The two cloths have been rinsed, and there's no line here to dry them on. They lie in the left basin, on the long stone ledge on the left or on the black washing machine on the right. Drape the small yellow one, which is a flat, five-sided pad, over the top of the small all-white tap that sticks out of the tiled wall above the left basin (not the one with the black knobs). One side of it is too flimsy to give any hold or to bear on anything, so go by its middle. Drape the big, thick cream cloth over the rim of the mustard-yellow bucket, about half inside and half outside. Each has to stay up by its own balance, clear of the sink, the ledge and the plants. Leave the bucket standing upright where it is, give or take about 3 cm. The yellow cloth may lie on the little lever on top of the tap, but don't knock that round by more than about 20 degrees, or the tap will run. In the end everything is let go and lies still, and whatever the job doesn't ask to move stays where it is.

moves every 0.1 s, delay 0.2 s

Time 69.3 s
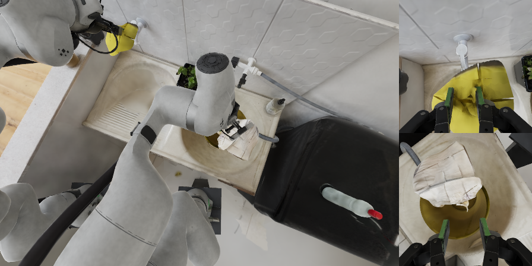C581 R523659284520597483422505438050e461571189 L418632374515584552592508461036e369578228

L497523501495497499490
L498520501496498499490
L499514500497498500490
L500507500
hold
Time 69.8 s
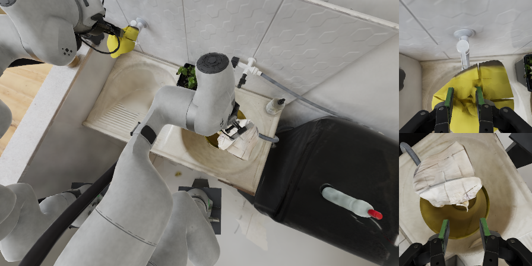C581 R523659284520597483422505438050e461571189 L417637374514586549593506463036e370579229

L501497499
L500497499
L500498499
hold
hold
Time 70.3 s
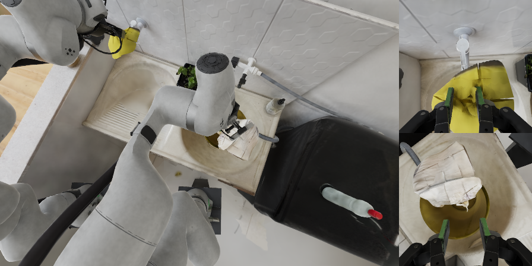C581 R523659284520597483422505438050e461571189 L418638375513587548593506464036e372580230

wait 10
L502499506501501503490
L504497513503501506490
L508496522504500511490
L510496532506500515490
L512498539507499517490
L513500542508499517490
L511501537507499514490
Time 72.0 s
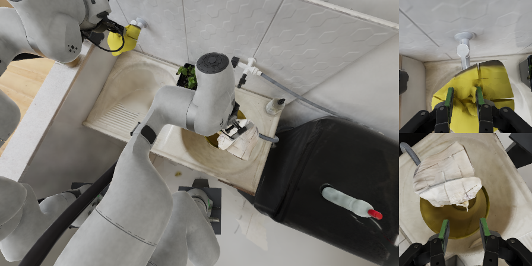C581 R523659284520597483422505438050e461571189 L420635378507586550592514463036e375583233

L510502533506499513490
L508502529505499511490
L507502527505499510490
L506502524505500509490
L505503520504500507490
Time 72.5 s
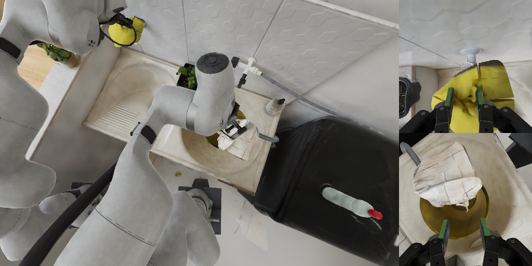C581 R523659284520597483422505438050e461571189 L423635386497584554590526464036e381591239

L505505517503500506490
L505506516502500505490
L506507515502500504490
L507508515502500504490
L506508513502500503490
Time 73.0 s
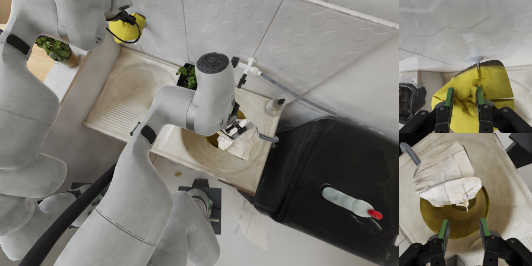C581 R523659284520597483422505438050e461571189 L423636391493583556588531465036e383596244

L506507510502500503490
L505506508
L505505506
L504505506
L504505505
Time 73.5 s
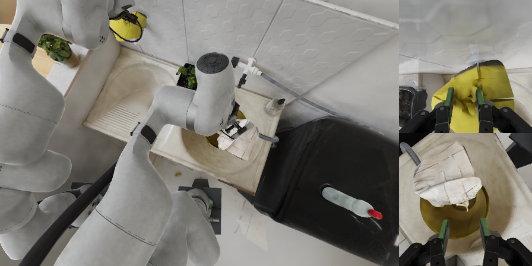C581 R523659284520597483422505438050e461571189 L424636393492582557588532465036e383599246

L503505505
L502504504
L501502502
hold
hold
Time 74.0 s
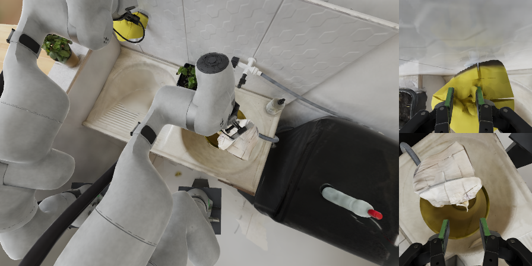C581 R523659284520597483422505438050e461571189 L425638394491581557587534465036e384601247

L499498499
hold
hold
hold
hold
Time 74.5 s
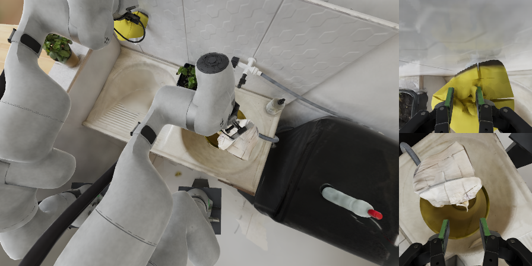C581 R523659284520597483422505438050e461571189 L425638394491581558587535465036e384601247

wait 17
L501502500
L501505500
L501507500
L501508501
L501508502
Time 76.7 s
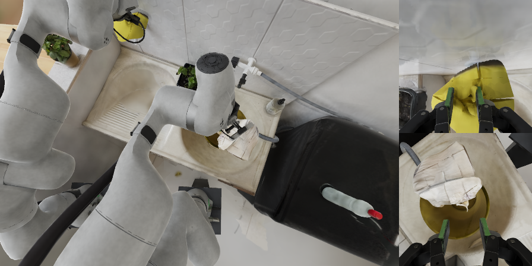C581 R523659284520597483422505438050e461571189 L425639394490582557587534465036e384601247

L500509503
L500510503
L500512503
L500513503
L500500500500500500490
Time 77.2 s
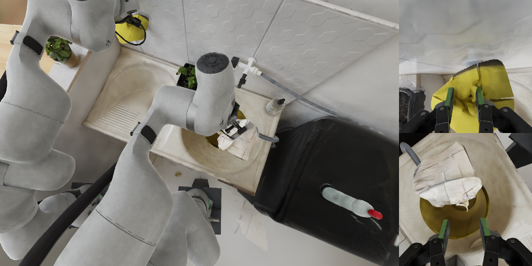C581 R523659284520597483422505438050e461571189 L425641393490582557587535465036e384600247

hold
hold
hold
hold
L500501500500500500514
L500501500500500500506
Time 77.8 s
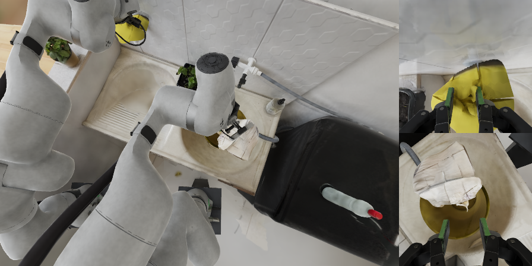C581 R523659284520597483422505438050e461571189 L425640393490582557587535465036e384600246

L500501500500500500513
L500500500500500500506
L499499501500500500510
L499499501500500500506
L499498501500500500510
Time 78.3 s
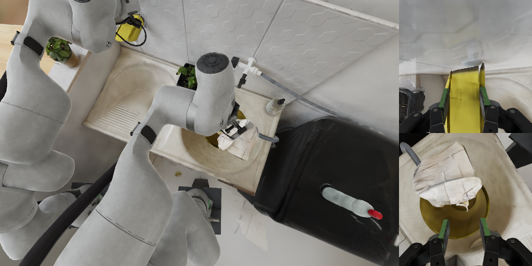C581 R523659284520597483422505438050e461571189 L425641393491582557587535464049e384600246

L499498501500500500506
L500499500500500500510
L500499500500500500506
L501499500500500500510
L500499500500500500506
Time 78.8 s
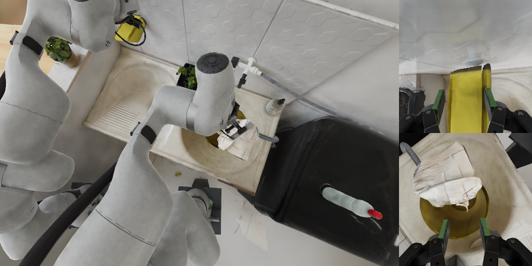C581 R523659284520597483422505438050e461571189 L425641393491582557587535465065e384600246

L501491494500500500511
L501482487500500499505
L498475475499500497509
L494472464498499495505
L485479455496499491509
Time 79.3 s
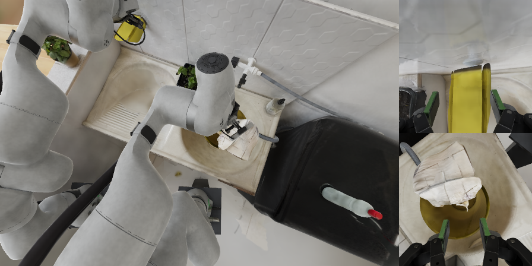C581 R523659284520597483422505438050e461571189 L425637392491581557587534464078e382597244

L477488450494499489500
L472495448494499486500
L478501461496500489500
L478504461496500488500
L480505464497500488500
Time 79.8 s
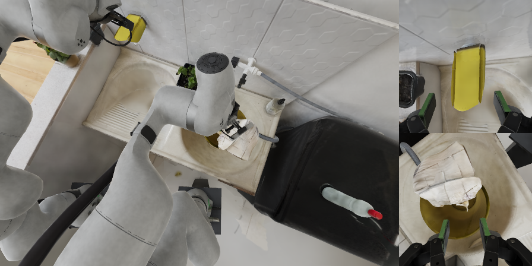C581 R523659284520597483422505438050e461571189 L420629377500585552590523463087e375584233

L480504466498499488500
L480502469498499488500
L483500476499499490500
L485500481500499491500
L487500485500499493500
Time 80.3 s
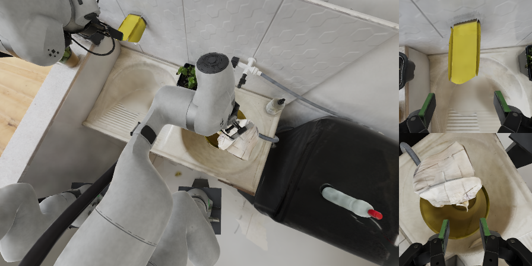C581 R523659284520597483422505438050e461571189 L415630367509588548592511462087e365575225

L489500488501498494500
L490499491501498494500
L491499494501498494500
L490499495502498494500
L490498496502498495500
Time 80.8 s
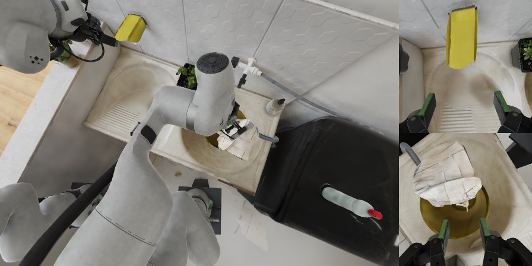C581 R523659284520597483422505438050e461571189 L411630360515588545592504461087e356570220

L491498497502498495500
L493498500502497496500
L495498502502497496500
L496499505502497497500
L496499506503497498500
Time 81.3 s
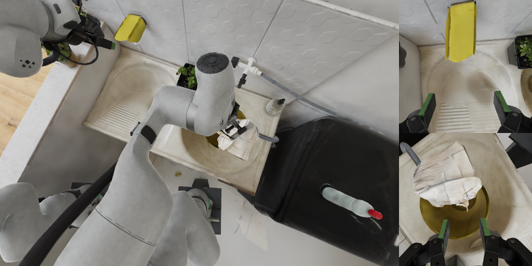C581 R523659284520597483422505438050e461571189 L410629357518588544592501461087e353569218

L496499507503497498505
L496498507503497498500
L496498506502498498500
L496499504
L498499502
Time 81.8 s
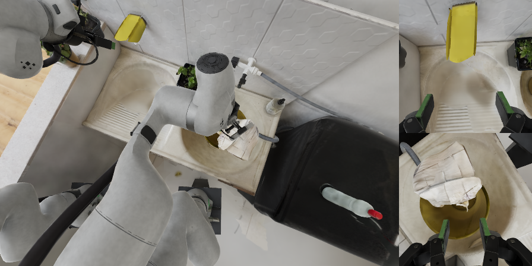C581 R523659284520597483422505438050e461571189 L409629358518587545593500462091e352569218

hold
hold
hold
hold
hold
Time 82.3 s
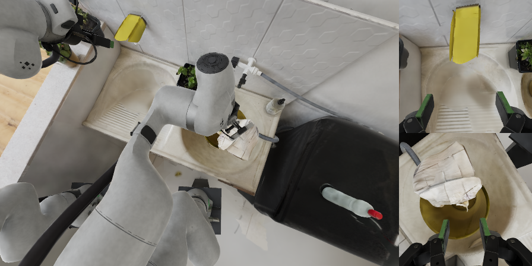C581 R523659284520597483422505438050e461571189 L409629358518587546593500463091e352569218

hold
hold
hold
hold
hold
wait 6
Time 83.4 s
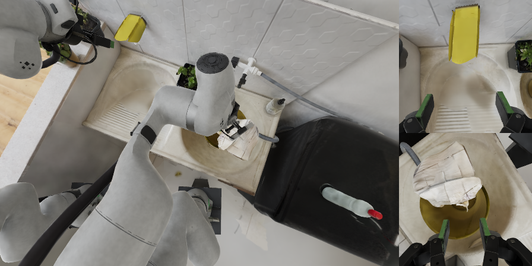C581 R523659284520597483422505438050e461571189 L409629358519587546593500463091e352569218

done
